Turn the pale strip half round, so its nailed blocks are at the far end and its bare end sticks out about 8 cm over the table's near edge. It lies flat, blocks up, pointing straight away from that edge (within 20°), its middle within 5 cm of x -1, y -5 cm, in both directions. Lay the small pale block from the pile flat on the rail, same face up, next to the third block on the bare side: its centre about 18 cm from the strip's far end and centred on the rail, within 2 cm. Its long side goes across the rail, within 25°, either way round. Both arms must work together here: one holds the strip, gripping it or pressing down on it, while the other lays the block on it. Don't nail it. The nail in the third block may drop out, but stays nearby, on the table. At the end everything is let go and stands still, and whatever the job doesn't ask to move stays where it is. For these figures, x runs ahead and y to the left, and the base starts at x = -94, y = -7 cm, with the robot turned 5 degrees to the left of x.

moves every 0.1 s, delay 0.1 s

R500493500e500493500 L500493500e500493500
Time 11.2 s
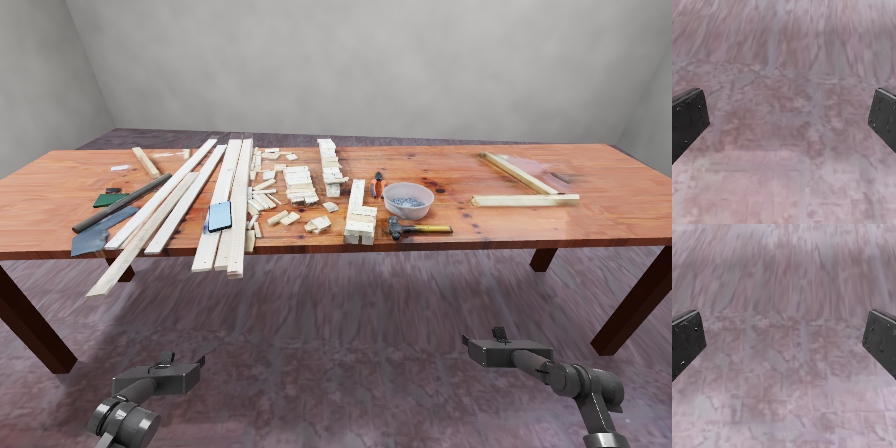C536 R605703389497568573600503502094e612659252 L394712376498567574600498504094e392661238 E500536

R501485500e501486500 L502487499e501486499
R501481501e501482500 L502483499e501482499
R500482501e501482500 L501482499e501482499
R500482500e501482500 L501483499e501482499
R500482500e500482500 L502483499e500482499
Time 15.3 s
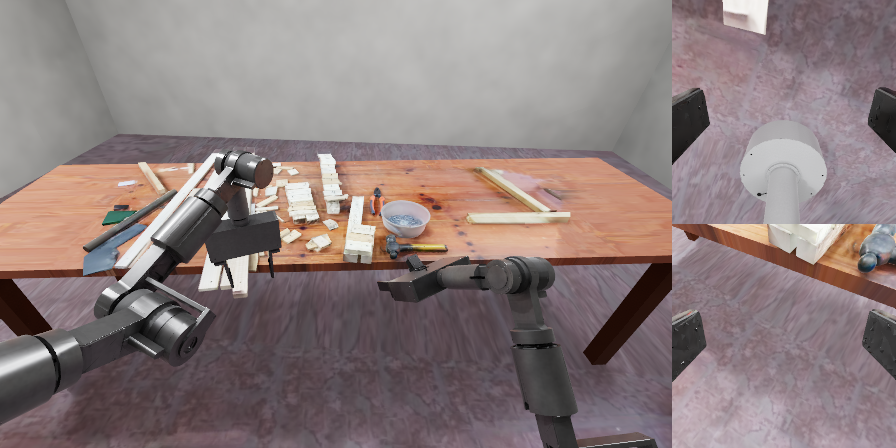C536 R542647397463567565587501549094e593643289 L449648398500600500594500534094e427592328 E500536

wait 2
B505502496
B509503491
B514505488
B517507486
B517507485
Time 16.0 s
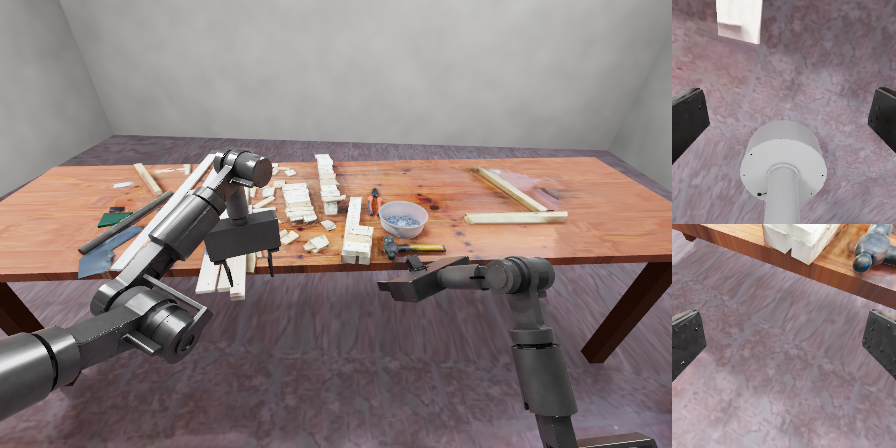C536 R539650400463567565587501549094e591646292 L446650401500600500594500535094e423594331 E500536

B517507484
B517507484
B517507484
B518508484
B518508484
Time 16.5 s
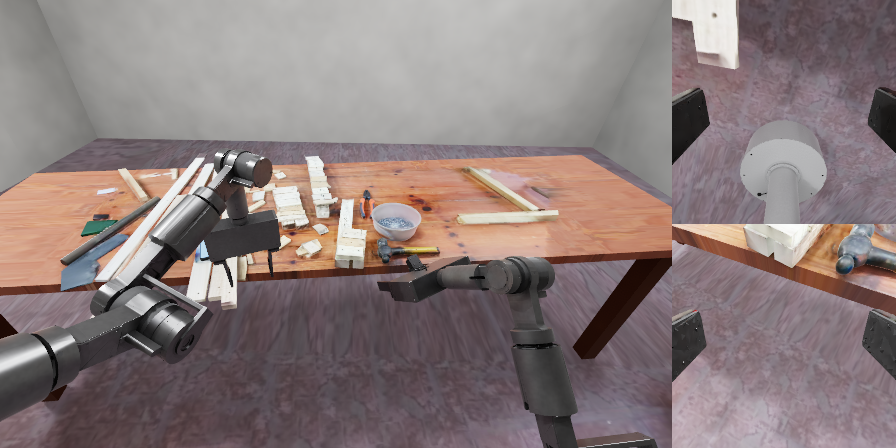C535 R542646399463567565588501548094e593642290 L449646400500600500594500534094e426590330 E500536

B518508485
B518508485
B517507485
B517507484
B517507484
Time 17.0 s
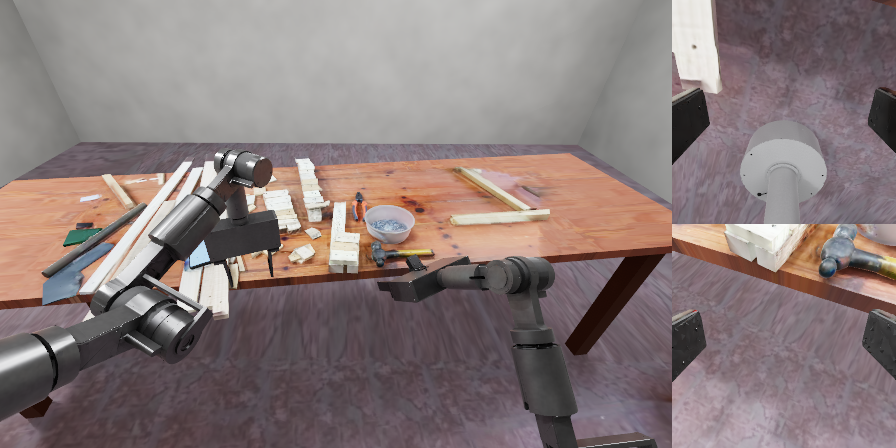C535 R538650398464567565588501547094e588645289 L446650400500600500594500533094e421594331 E500536

B517507484
B517508484
B517508484
B517508484
B518507484
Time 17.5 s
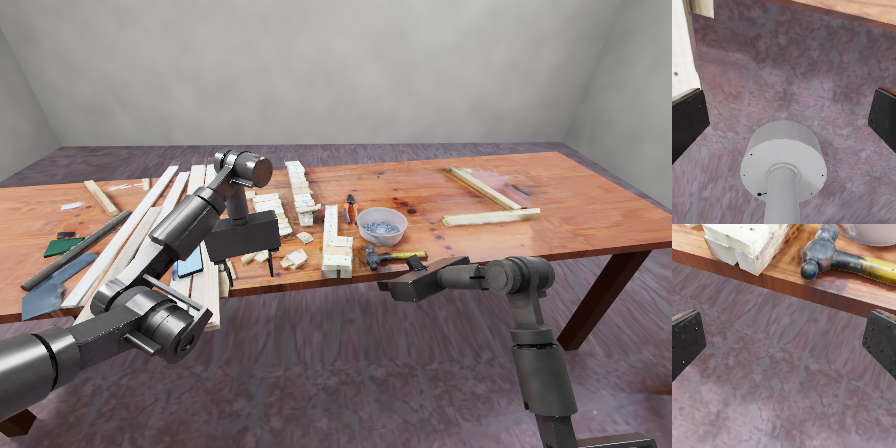C535 R537651398463567565587501549094e589646290 L444651399500600500594500534094e421595329 E500536

B518507485
B518507485
B517507485
B517508484
B517508484
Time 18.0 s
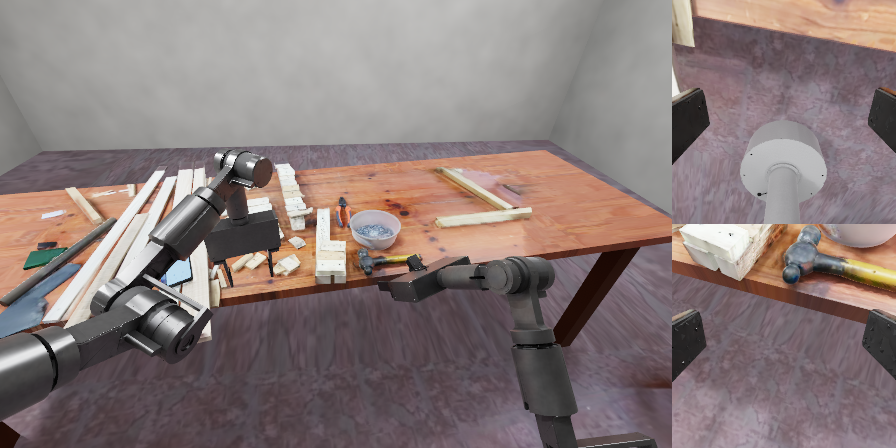C535 R541648399464567565588501548094e591643290 L448648401500600500594500534094e425592331 E500536

B517508484
B517508484
B517507484
B517507484
B518507484
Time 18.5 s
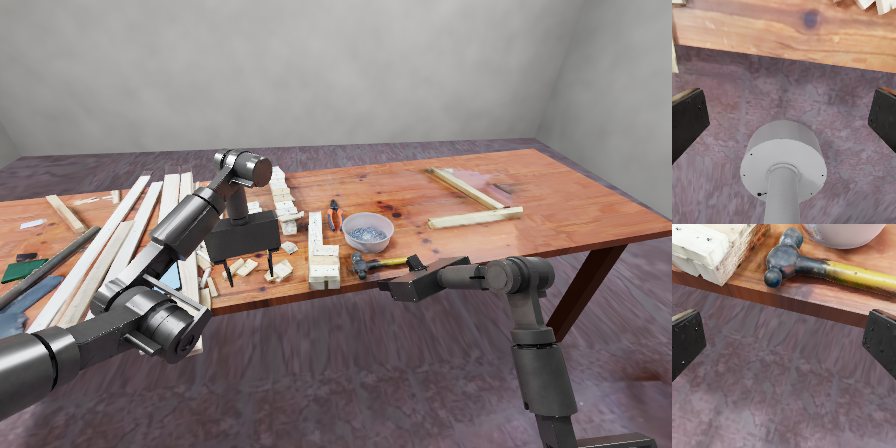C536 R537652397463567564587501549094e588647289 L444652397500600500594500535094e421596327 E500536

B518507484
B518508485
B517508485
B517508484
B517507484
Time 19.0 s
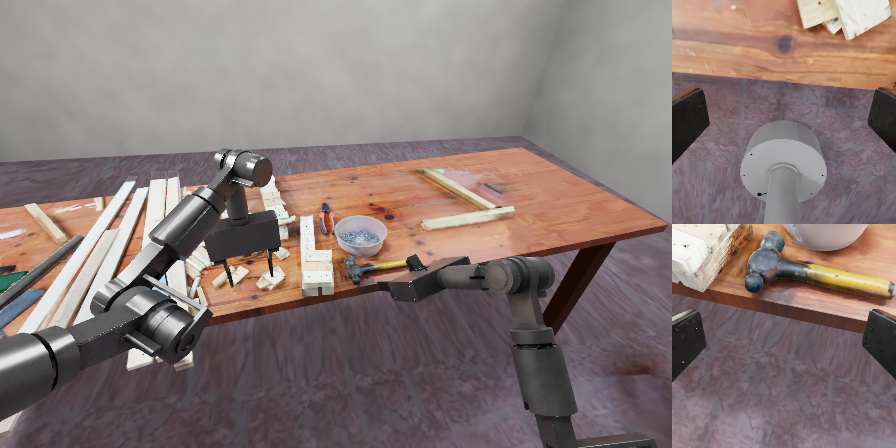C535 R543651400463567564587501549094e595647292 L450652400500600500594500535094e427595330 E500536

B517507484
B517507484
B517508484
B517508485
B517508485
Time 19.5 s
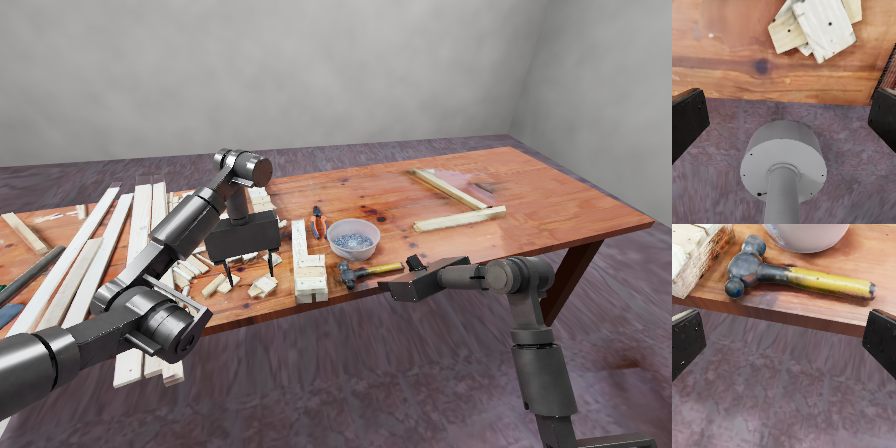C536 R537651399463567565587501548094e588647290 L444652400500600500594500534094e421596330 E500536

B517508484
B517507484
B517507484
B517507484
B517508484
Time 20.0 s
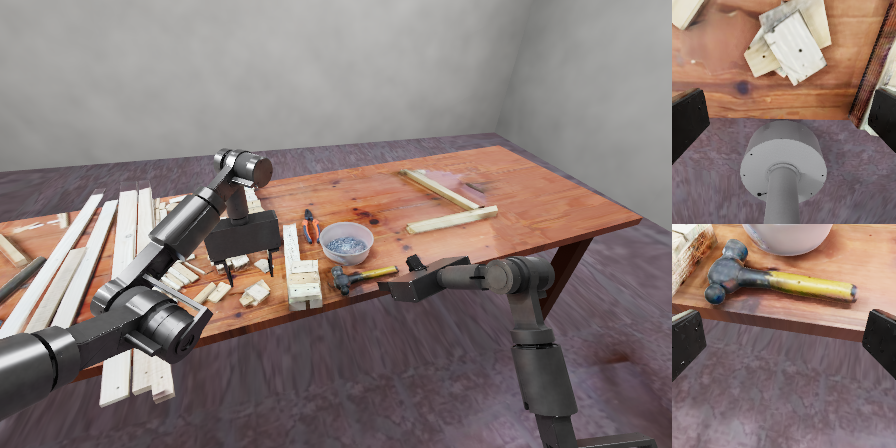C536 R541651399464567565588501548094e592647290 L448651400500600500594500534094e425595331 E500536

B517508485
B517508485
B517507484
B517507484
B517507484
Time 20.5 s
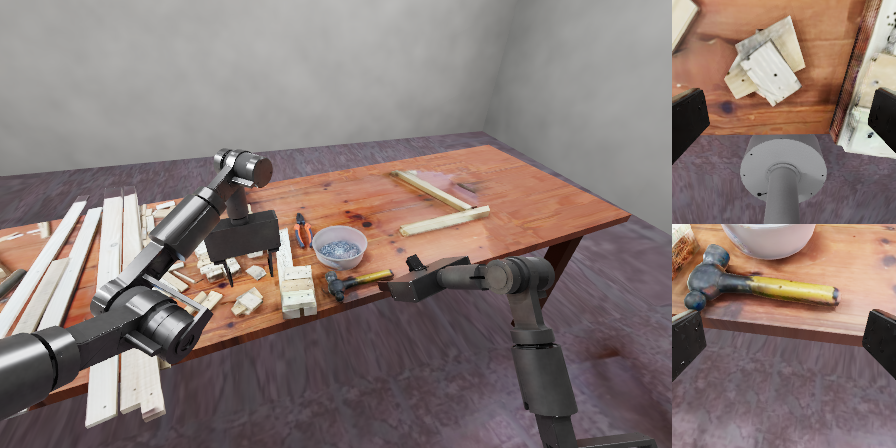C535 R540648401463567565587501549094e592644293 L447648401500600500594500535094e424592331 E500536

B518507484
B518508484
B518508484
B517508485
B517507485
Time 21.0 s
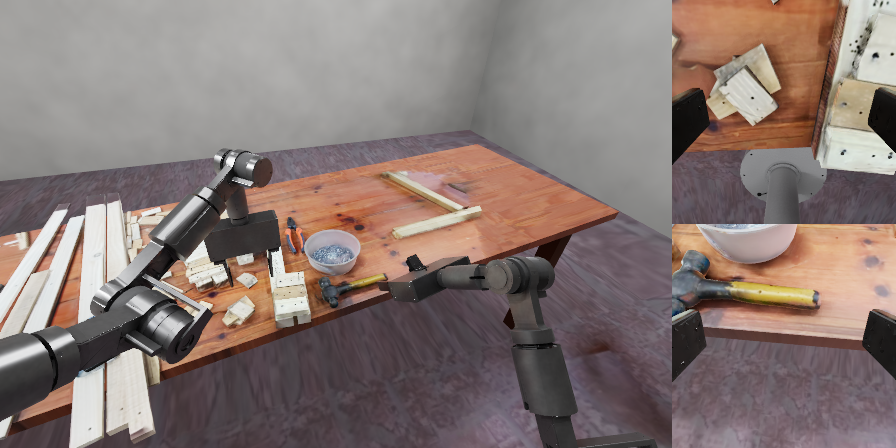C536 R536654401463567565588501548094e587650292 L443654402500600500594500534094e420598332 E500536

B517507484
B517507484
B517507484
B517507484
B517507484
